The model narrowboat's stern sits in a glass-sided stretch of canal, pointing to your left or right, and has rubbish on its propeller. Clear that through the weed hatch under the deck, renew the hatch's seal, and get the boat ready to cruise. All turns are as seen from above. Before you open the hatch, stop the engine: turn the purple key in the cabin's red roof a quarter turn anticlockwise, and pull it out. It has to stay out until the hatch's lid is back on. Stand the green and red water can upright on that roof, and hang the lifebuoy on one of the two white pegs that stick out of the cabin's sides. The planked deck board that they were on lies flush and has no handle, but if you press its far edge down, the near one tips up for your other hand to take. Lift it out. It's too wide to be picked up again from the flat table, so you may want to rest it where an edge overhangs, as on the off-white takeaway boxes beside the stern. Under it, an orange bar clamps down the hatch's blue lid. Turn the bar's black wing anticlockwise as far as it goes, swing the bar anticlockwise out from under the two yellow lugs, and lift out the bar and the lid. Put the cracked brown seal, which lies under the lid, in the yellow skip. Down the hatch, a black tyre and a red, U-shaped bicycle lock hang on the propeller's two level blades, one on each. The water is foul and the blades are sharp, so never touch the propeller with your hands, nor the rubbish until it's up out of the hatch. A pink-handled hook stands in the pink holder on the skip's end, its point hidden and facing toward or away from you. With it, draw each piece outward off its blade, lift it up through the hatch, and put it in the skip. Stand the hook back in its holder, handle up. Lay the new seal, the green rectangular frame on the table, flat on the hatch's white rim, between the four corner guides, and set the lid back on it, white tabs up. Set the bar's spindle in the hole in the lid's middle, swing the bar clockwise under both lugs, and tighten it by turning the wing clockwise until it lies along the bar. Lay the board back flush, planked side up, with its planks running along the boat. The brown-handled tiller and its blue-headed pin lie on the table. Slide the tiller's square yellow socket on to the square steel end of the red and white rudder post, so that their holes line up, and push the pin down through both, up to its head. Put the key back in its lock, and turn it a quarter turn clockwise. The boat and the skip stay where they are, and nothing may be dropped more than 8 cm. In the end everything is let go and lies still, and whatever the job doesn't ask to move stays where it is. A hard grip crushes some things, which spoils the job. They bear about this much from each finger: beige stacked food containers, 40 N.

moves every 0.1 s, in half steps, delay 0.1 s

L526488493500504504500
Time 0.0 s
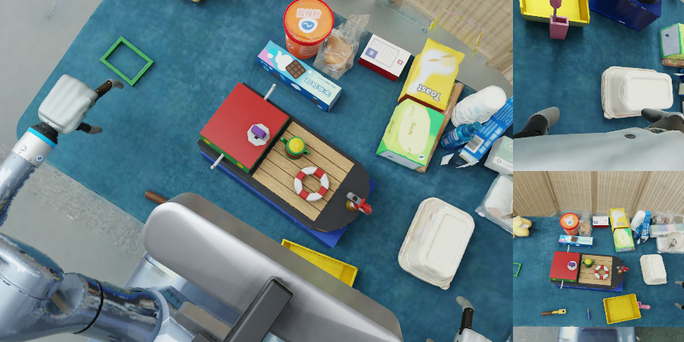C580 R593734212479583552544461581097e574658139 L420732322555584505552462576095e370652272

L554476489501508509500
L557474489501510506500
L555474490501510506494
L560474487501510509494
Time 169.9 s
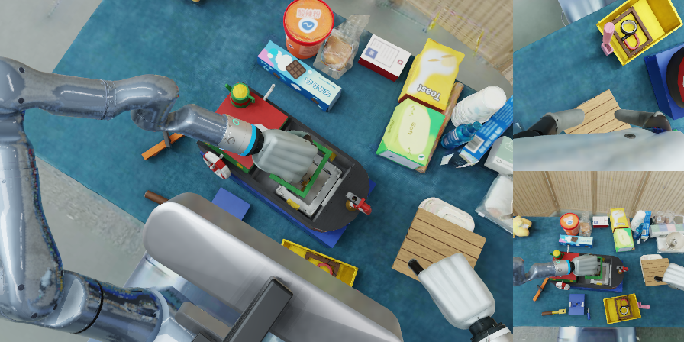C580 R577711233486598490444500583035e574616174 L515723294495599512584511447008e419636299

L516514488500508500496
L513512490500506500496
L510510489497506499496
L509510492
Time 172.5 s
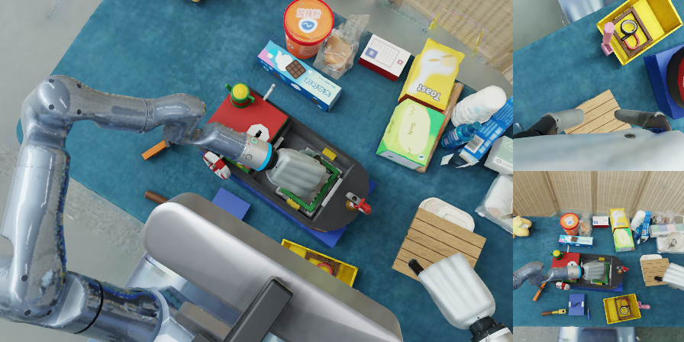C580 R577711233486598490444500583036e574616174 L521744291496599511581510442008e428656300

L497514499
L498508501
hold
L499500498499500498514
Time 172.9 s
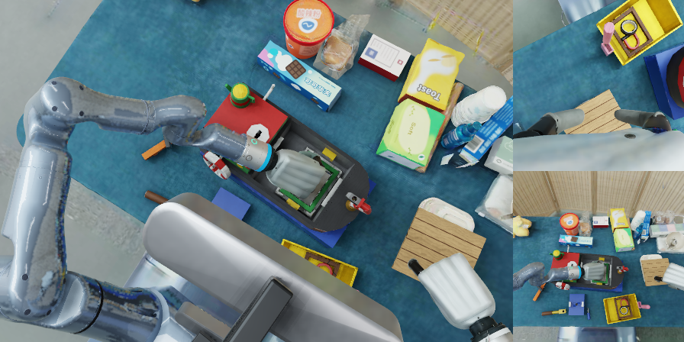C580 R577711233486598490444500583036e574616174 L521745291496599511581510442008e428657300

L499498498499500498508
L499496498498500501515
L500492500500500500513
L501494502500500500508
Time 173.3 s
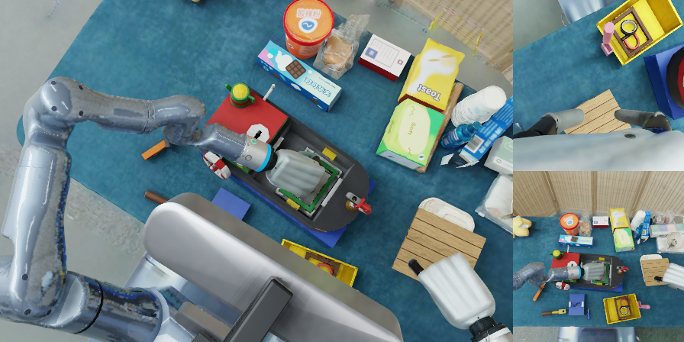C580 R577711233486598490444500583036e574616174 L521745290496599511581509442016e428657300

hold
hold
hold
hold
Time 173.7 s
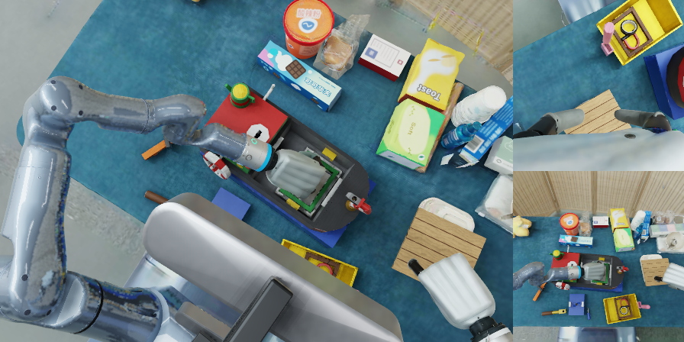C580 R577711233486598490444500583036e574616174 L521744290496599511581509442017e427654300

L500468500
L500436500
L493406500
L483394499
L453408488499498498505
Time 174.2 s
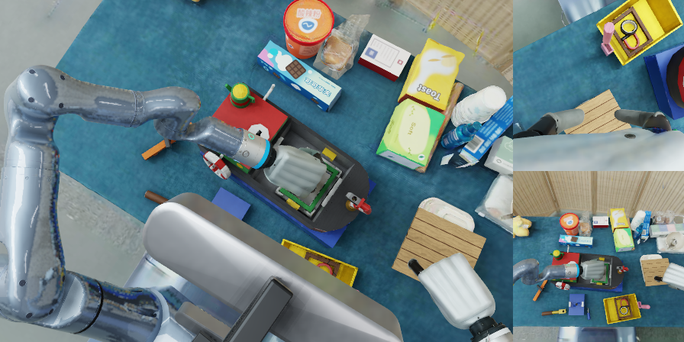C580 R577711233486598490444500583036e574616174 L518728289496599510581509442017e422643299

L427428479497496499505
L419460479497494502506
L431478483497496502505
L433488482
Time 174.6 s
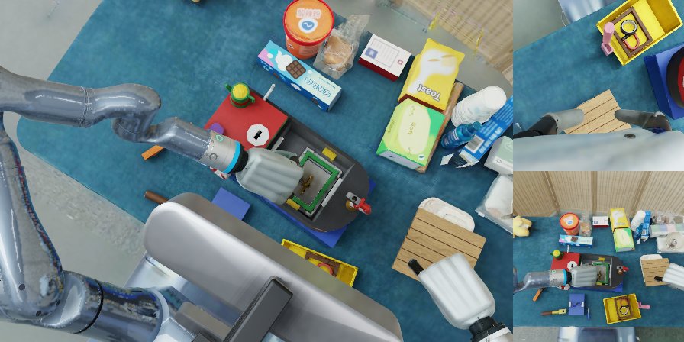C580 R577711233486598490444500583036e574616174 L504718283495600507582508443020e410632296

L458492488497498499500
L458496485497496499505
L443498478497496499505
L432500476497496502500
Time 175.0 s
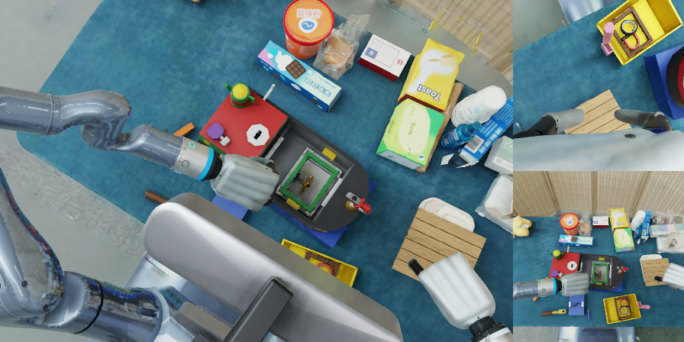C580 R577711233486598490444500583036e574616174 L493716279496600505583507444021e401629292

L455500487e474482480
L460510487496498500505
L446524481494496501505
L436530475495496503505
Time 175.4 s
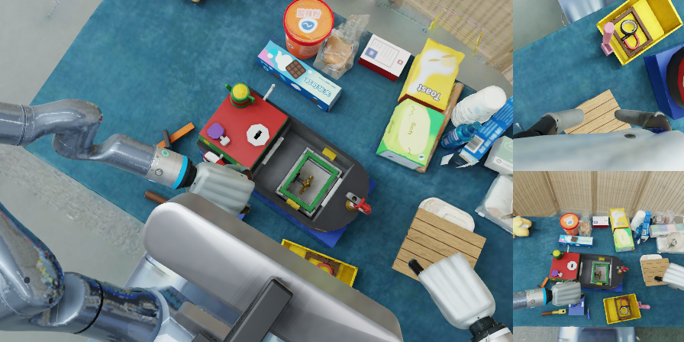C580 R577711233486598490444500583036e574616174 L481719275494600502584506445023e393628288

L460518484
L473534490496498500505
L474554488496498500505
L468566486494496501500
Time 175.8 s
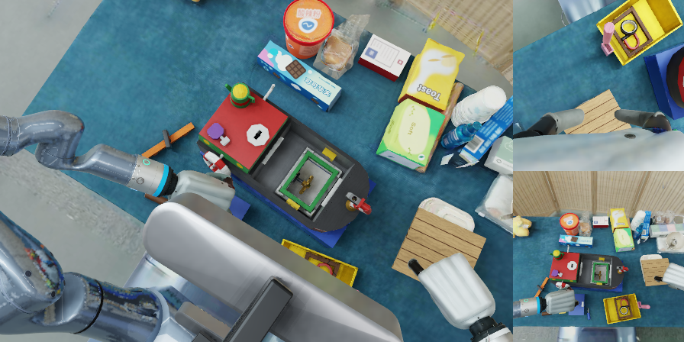C580 R577711233486598490444500583036e574616174 L474728273494600500585505447025e388634287

L480542491
L491546493496498500505
L498556497496500500505
L495560496
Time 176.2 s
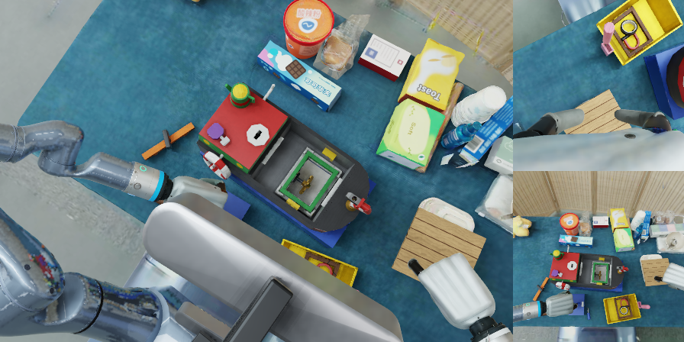C580 R577711233486598490444500583036e574616174 L472737272493600497585504448026e386642288

L499546494498500501500
L500524493
L499522498498498501505
L500526500498498501505
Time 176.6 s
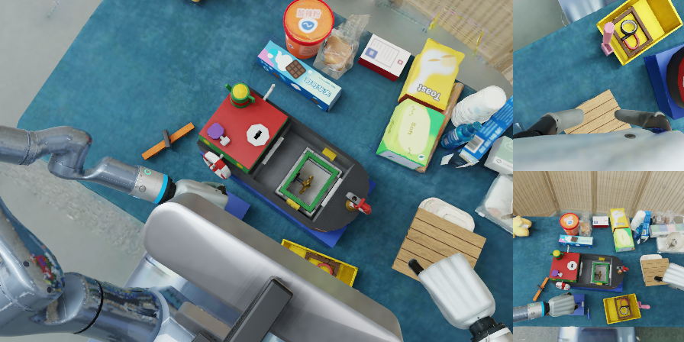C580 R577711233486598490444500583036e574616174 L472744272493600496586504448027e387650289

L499526498
L501520497
L499518498
L499516498
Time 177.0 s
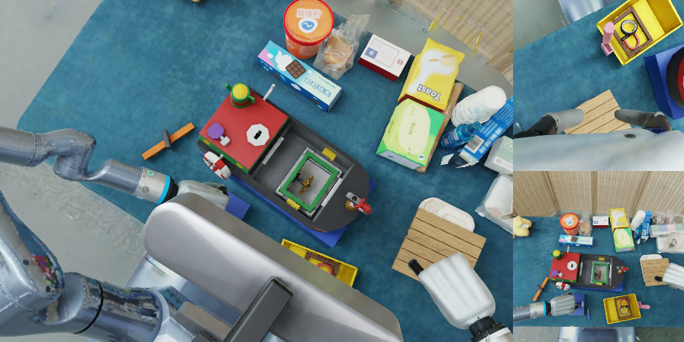C580 R577711233486598490444500583036e574616174 L472748272492600496586504449027e387653289

L499514498
L501512497497500499500
L501512497
L501508497
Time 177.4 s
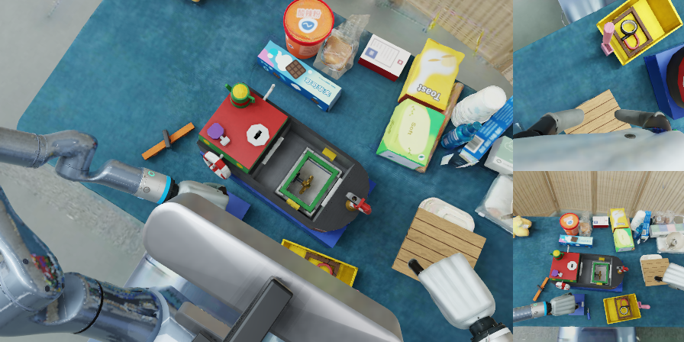C580 R577711233486598490444500583036e574616174 L472751272492600494586504449028e388656289

hold
hold
hold
L500512500
L501524502
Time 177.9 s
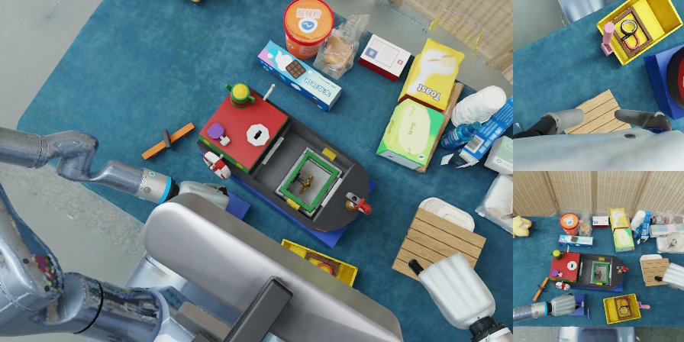C580 R577711233486598490444500583036e574616174 L472753272492600494586504449028e388658289

L502522499
L502516496500502500496
L501514497
L502514499
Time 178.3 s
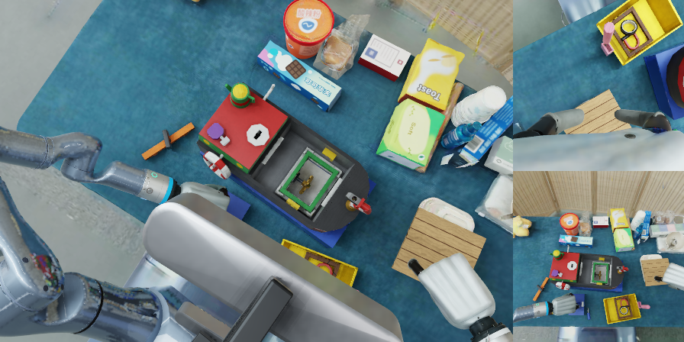C580 R577711233486598490444500583036e574616174 L472756272492600495586504448028e389660289

L502512499
L502512499
L501510497500502500485
L501508497500502500485
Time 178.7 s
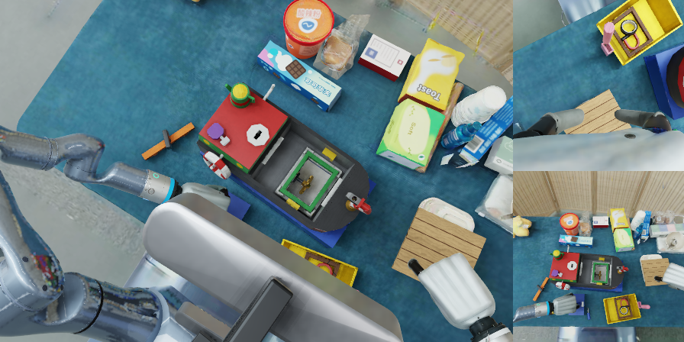C580 R577711233486598490444500583036e574616174 L472759272492600495585504448017e390662289

L502504499499500498483
L500502500500500500489
L499500498500500500495
L499500498500500500495
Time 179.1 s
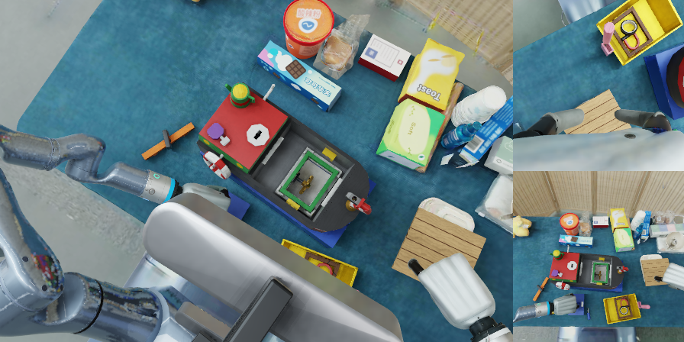C580 R577711233486598490444500583036e574616174 L472759272492600495585504448009e389661289

L500500500500500500495
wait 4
L500472500
L501444497501500497495
L507414496501500490495
L505402490502500485495
L510394485502500480495
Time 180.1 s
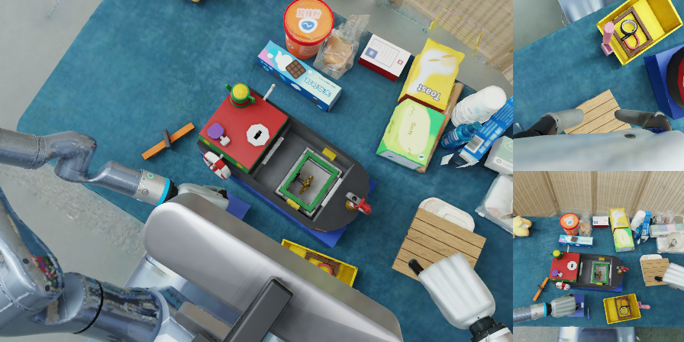C580 R577711233486598490444500583036e574616174 L473744269498600495585499447009e385653287

L509394483502498480495
L510394485504498479495
L511396484502500480495
L525400492500500481495
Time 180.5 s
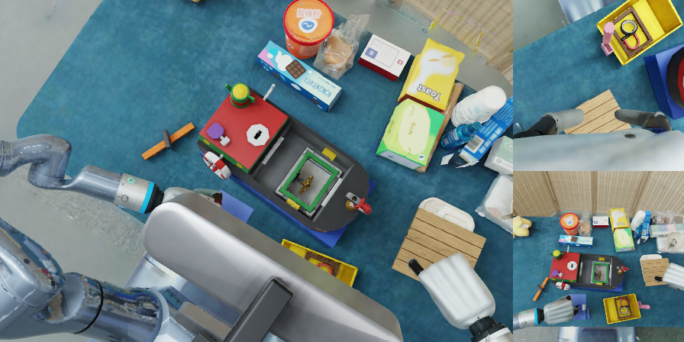C580 R577711233486598490444500583036e574616174 L476719265515599497583486447009e380641282

L539402500503502482495
L553432515501502490495
L559462525
L561476531502502499495
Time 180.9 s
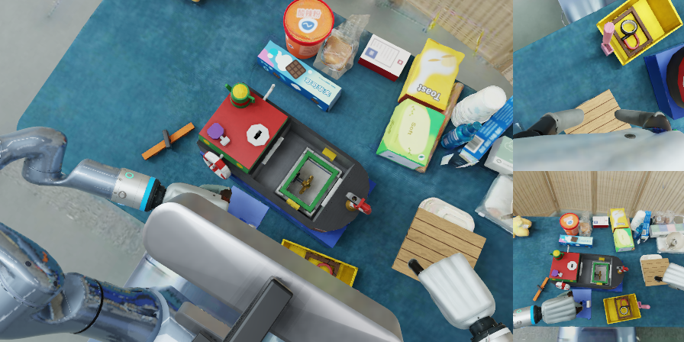C580 R577711233486598490444500583036e574616174 L485708267520598497582481446009e383635283

L564488532501504502495e555498541
L566502535500504504495e564500543
L563508535500502507495
L562512533501502509495
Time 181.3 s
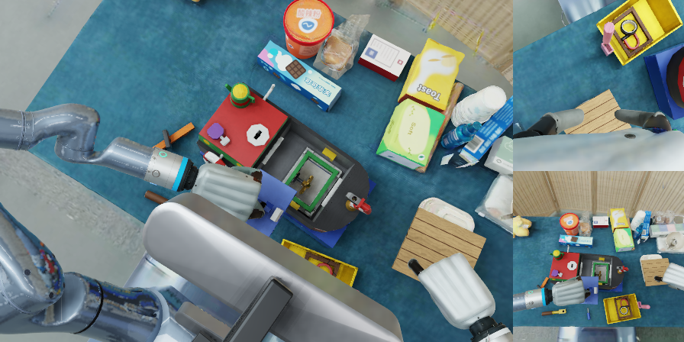C580 R577711233486598490444500583036e574616174 L498708275517599497582484445009e394635291

L562516533501504509495
L560518534499504510495
L556522531500504512495
L551522527501506513495
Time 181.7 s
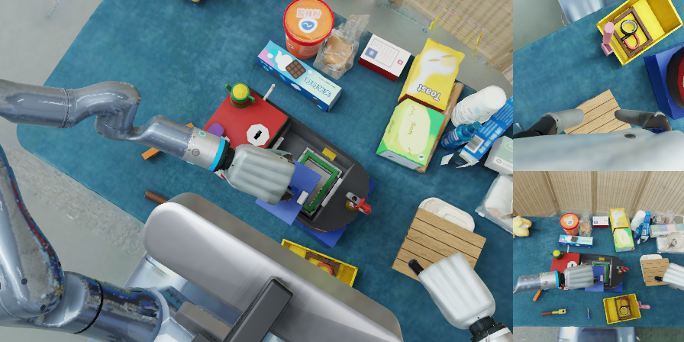C580 R577711233486598490444500583036e574616174 L509712283508600496582491444009e408635296

L543522521500506512495
L535516516501504509495
L520510506500504504495
L516508507500504504495
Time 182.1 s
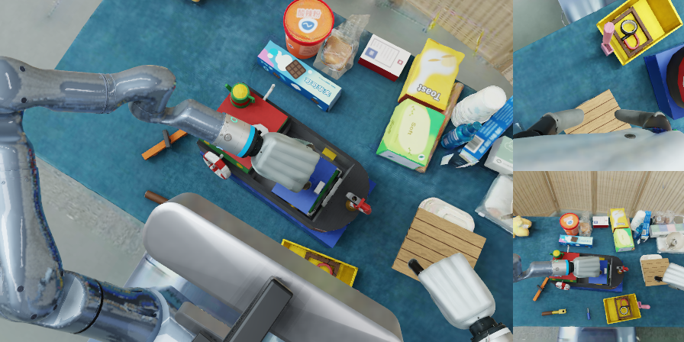C580 R577711233486598490444500583036e574616174 L516716287501600496582497442009e421634298

L513514506500502507495
L514512508501502506495
L512510504499502505495
L510508505500502504495
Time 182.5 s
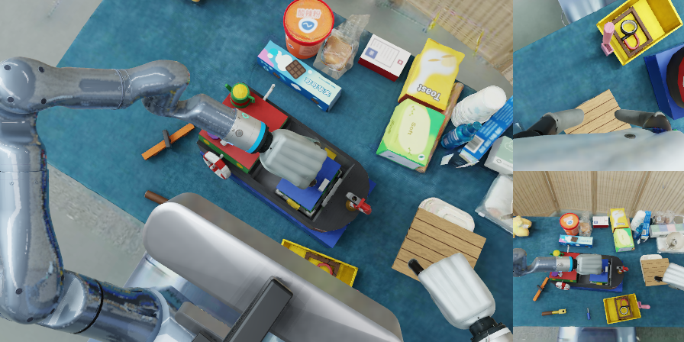C580 R577711233486598490444500583036e574616174 L518719289496600495581500442009e426634298

L508508502500502504495
L508508502
L509508504500502504495
L507506503
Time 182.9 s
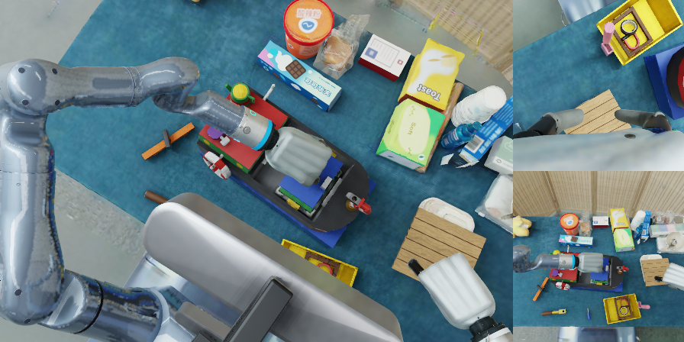C580 R577711233486598490444500583036e574616174 L520721291492600495581503441009e429634298

L504500500
hold
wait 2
L505524497
L507548496
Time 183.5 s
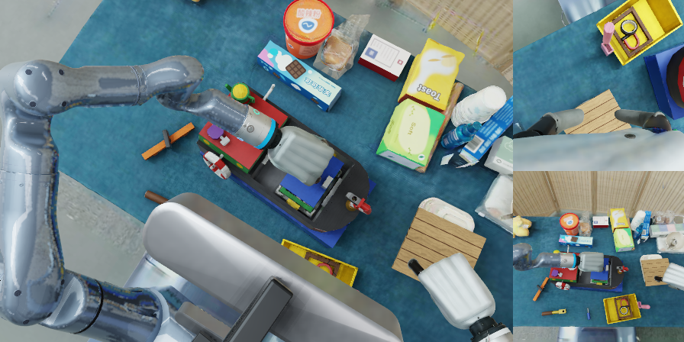C580 R577711233486598490444500583036e574616174 L521722291492600496580504441009e431636298

L504554495
L503546498
L503538501
L501534502
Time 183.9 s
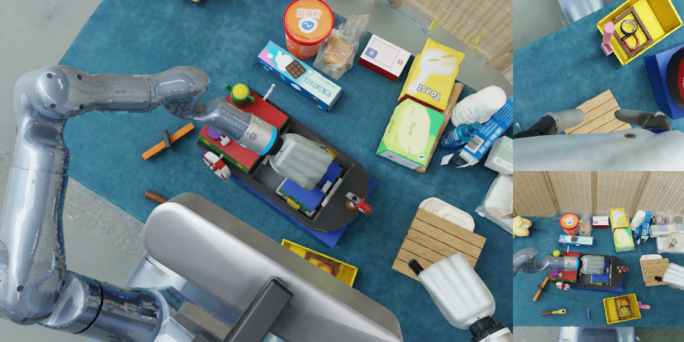C580 R577711233486598490444500583036e574616174 L521732290492600496580504441009e433643299

L500520500
L499518498
L501520502
L500520500
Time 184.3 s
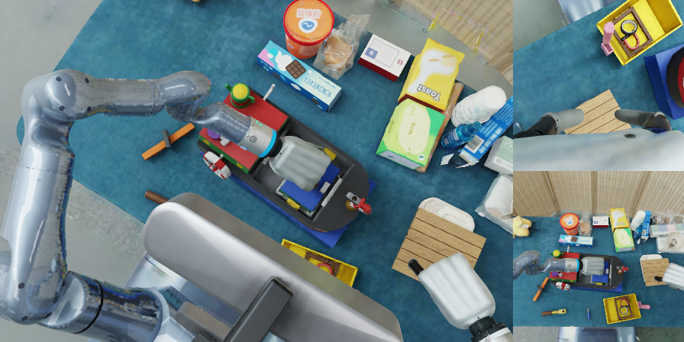C580 R577711233486598490444500583036e574616174 L521737290492600496580504441009e434647299

L500512500
L500510500
L500512500
L500514500
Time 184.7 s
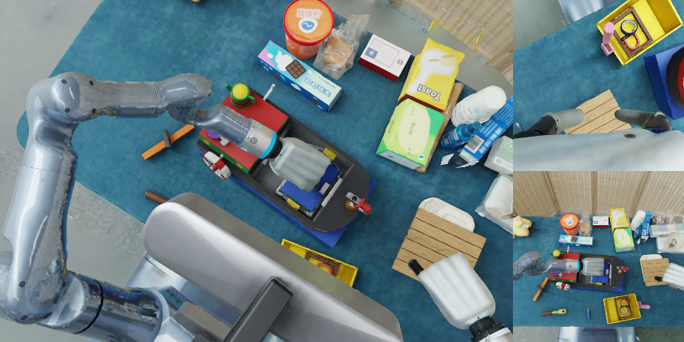C580 R577711233486598490444500583036e574616174 L521739290492600495580504441009e434650299

L500510500
L498506501
hold
L499498503500500500514
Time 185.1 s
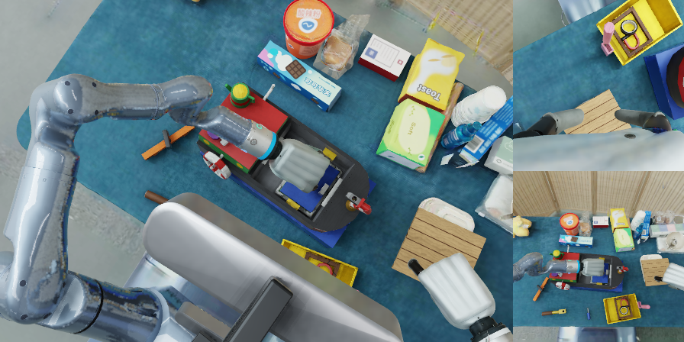C580 R577711233486598490444500583036e574616174 L521741290492600495580504441009e434651299

L500496500500500500510
L501494502500500500519
L501494502500500500515
L499496503500500500509
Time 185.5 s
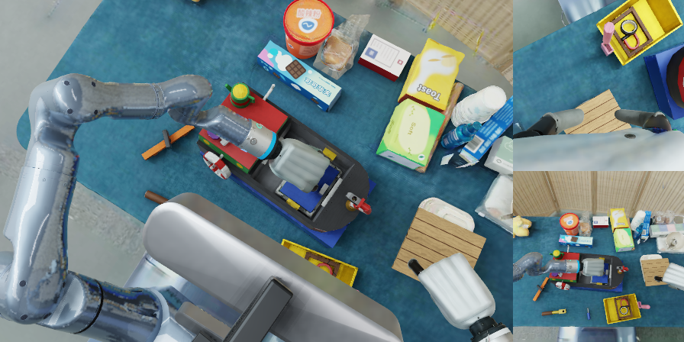C580 R577711233486598490444500583036e574616174 L521740290492600495580504441020e434650299

hold
hold
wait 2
L501470502
L501440502
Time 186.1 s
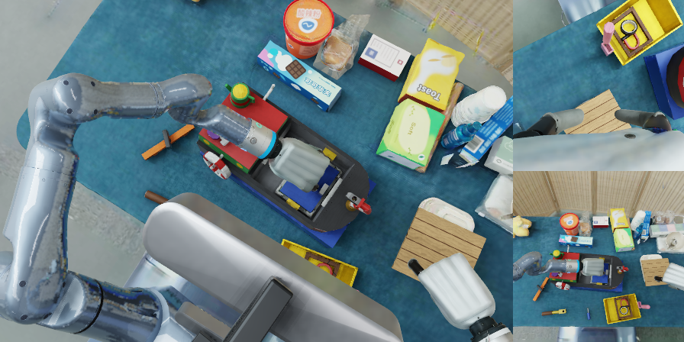C580 R577711233486598490444500583036e574616174 L521738290491599495580504440021e433647299

L483416510502494499500
L463406515501490502500
L438420528500482504500
L422436533500478504500
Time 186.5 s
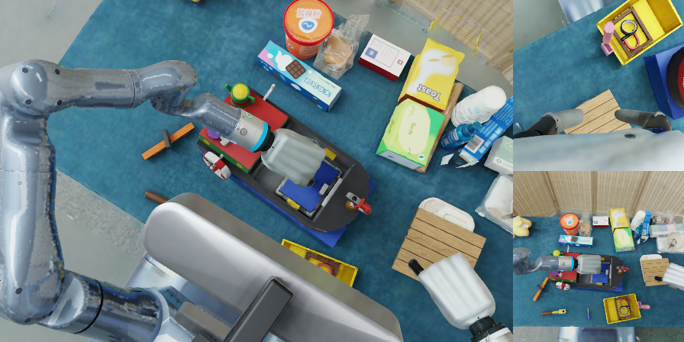C580 R577711233486598490444500583036e574616174 L514720291490599494584505445021e425633297

L421458531499478505505
L431470530499482503505
L436476525499484503500
L460486515499490503500
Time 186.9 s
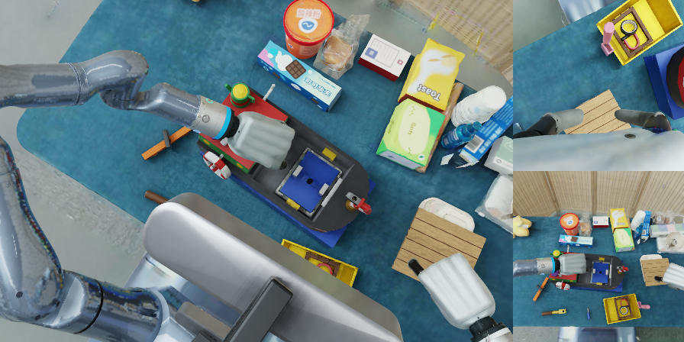C580 R577711233486598490444500583037e574616174 L498714297488599491590507457023e413623293

L462490514499490503505
L442492516498486504505
L430492523499484503500
L457494514499490503500
